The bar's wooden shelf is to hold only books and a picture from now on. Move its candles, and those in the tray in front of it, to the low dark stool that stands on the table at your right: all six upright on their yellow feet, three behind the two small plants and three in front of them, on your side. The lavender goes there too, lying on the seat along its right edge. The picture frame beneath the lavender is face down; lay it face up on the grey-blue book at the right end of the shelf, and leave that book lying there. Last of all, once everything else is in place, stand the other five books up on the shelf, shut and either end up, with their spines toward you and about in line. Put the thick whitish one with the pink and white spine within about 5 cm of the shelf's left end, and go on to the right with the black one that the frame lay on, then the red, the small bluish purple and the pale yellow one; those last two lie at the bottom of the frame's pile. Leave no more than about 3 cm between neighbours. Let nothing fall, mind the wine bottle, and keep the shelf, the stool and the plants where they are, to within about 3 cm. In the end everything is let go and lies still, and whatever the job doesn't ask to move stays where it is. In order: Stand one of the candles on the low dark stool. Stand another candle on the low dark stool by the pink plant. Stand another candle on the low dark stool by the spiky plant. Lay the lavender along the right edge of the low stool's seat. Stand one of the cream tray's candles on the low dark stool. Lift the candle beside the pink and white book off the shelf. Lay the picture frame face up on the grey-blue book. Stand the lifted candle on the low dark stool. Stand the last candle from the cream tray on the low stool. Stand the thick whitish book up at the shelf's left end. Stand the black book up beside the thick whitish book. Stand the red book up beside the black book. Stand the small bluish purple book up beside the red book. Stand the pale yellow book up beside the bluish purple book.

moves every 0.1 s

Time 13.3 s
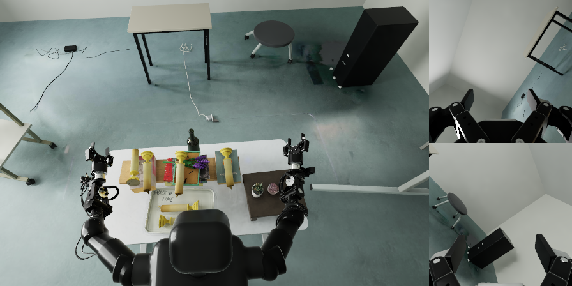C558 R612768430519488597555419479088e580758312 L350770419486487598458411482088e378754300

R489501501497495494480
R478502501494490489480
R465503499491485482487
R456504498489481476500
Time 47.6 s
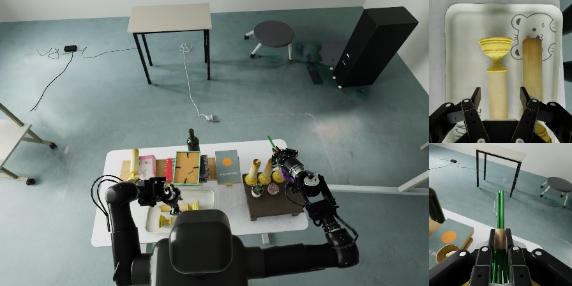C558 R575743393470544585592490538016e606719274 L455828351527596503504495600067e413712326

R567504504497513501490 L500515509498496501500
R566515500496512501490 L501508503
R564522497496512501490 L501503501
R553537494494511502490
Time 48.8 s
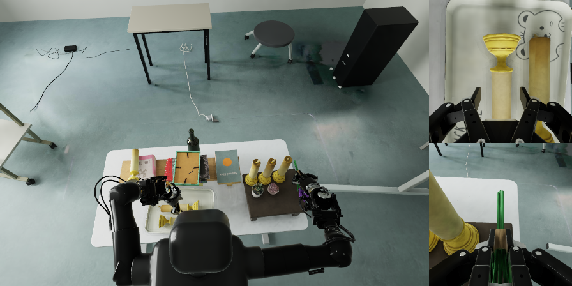C558 R613798384490564576599503510016e606731276 L455831353526596502502497600067e413716327

R499540492496502502490
R500525496
R500517498
R501507500
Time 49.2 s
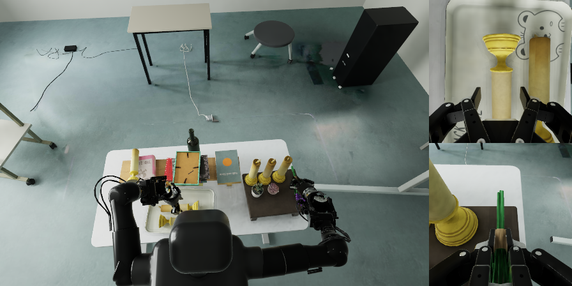C558 R612808382490566574599505509016e606736277 L455831353526596502502497600067e413716327

R501503500
R502499501
R502499501
R502499501
R502498501
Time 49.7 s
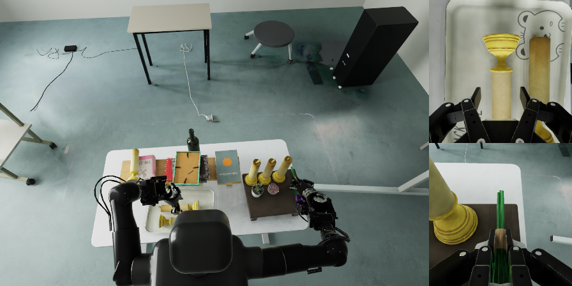C558 R612809382490566574599504509016e606737277 L455831353526596502502497600067e413716327

R502498501
R501498500
hold
hold
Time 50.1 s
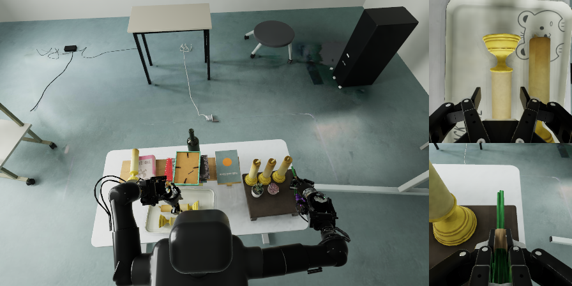C558 R613808382491566575600504509016e606737277 L455831353526596502502497600067e414717327

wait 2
R500507500499501501490 L501509499
R500514500 L503518499
R499515500 L504523498
R499512501 L504523499
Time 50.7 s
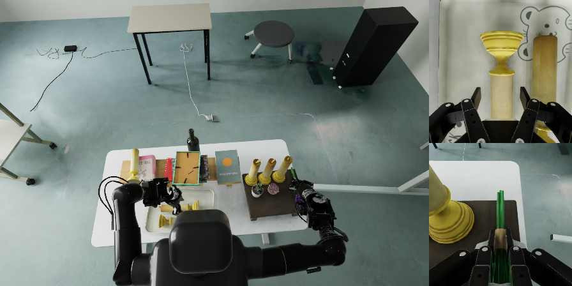C558 R613812382491566574600505508016e605739278 L456838353526596503501497600067e415721328

R499507500500500500517 L503518499
R499503500500500500517 L502513499
R499501500500500500514 L500507499501501500460e496508500
L500503499501501500460e494505499
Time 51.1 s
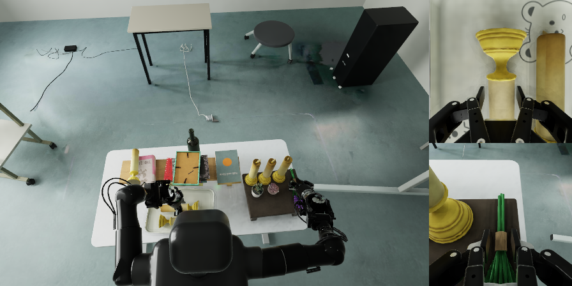C558 R613813382491566574600505508031e605740279 L457842352526596503502496600048e416726329

L499501500500499499460
L498500500500499500461
L498500500500500500461
L499500500500500500461
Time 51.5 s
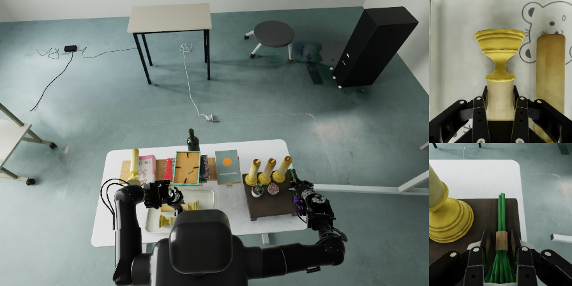C558 R613814382491566574600505508032e605739278 L457842352527596503502496600041e414726329

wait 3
R500489495 L499489500
R501477490 L499478500
R504468486 L506468495501507499490
R505466484 L514464488502514497490
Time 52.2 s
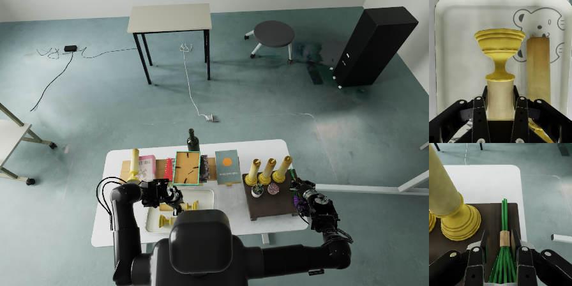C558 R612805379490566575599506508032e606731274 L458833350527596501508496600041e413719327

R500457483500497499540 L524459480503525494490
R495447483501494499540 L529455474504533493490
R491440488500493497532 L531457475505535492490
R489438491499493495513 L529460476506535491490
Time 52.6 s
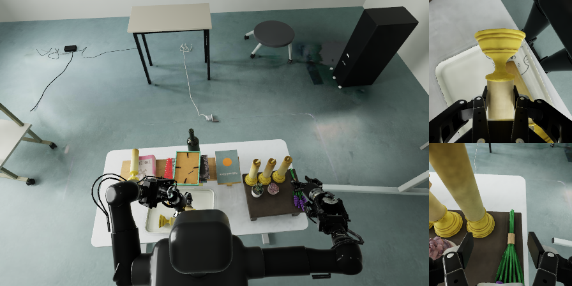C558 R608784373484566573599506516074e604713269 L469817339536593492552488585041e415707324

R483436498500492495500 L527467479507535491490
R479437502500491495500 L526472481507535491490
R473439507501490497500 L525477484507535491490
R470442511501490497500 L524480485507535491490
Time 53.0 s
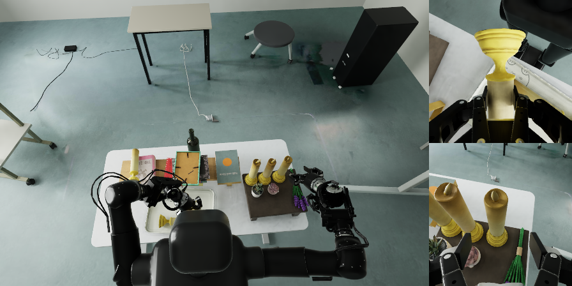C558 R597760374478568570596501530076e601703266 L479806330541589481584472546041e418701322

R464449515504490500500 L522483490509535491490e516492497
R457455518507489504500 L521484494511535490490e515493497
R448473519510487513500 L519485502515533490490
R441485522514487522500 L520484509517531490490
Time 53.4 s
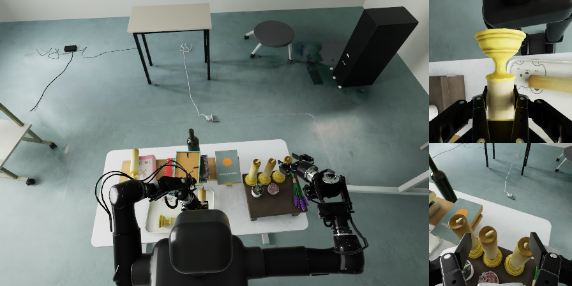C558 R578744382460556573589506545076e604711269 L487800329541588477590456494041e421699322

R439502508514488529500 L521482517520528489490
R439510494514489533500 L522482523523525488490
R458531469506493528500 L526484527526521488490
R466533455503496526500 L531486529528518488490
